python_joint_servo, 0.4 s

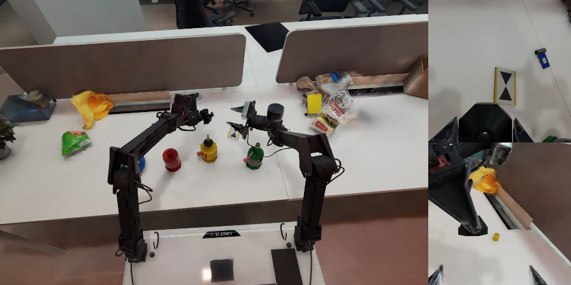R joints 10 112 68 39 -58 -24, 476 -81 193, 38 92 -7, 89 -35 30, 62. L joints -24 115 96 -22 16 -22, 496 27 171, 53 -56 -63, -31 -83 47, 40. Camera -153 14 913, 57 -2 -82, -6 -100 -2
right.servo_j([0.169, 1.962, 1.188, 0.686, -1.020, -0.412])
right.gripper.move(0.062)
left.servo_j([-0.424, 1.999, 1.683, -0.376, 0.274, -0.383])
left.gripper.move(0.040)

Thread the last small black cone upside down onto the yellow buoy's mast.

right.servo_j([0.170, 1.962, 1.193, 0.697, -1.012, -0.416])
right.gripper.move(0.061)
left.servo_j([-0.483, 2.072, 1.822, -0.335, 0.390, -0.373])
left.gripper.move(0.000)
